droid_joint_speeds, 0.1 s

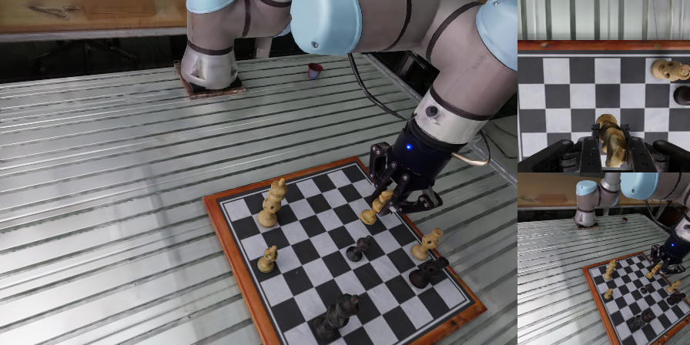R joints 87 -74 107 -124 -90 88, 556 108 101, 0 0 -100, 100 0 0, 25. Camera 722 -272 500, -55 39 -74, 42 89 16

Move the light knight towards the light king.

[-0.06, -0.01, 0.03, 0.03, -0.02, 0.05, 1.00]
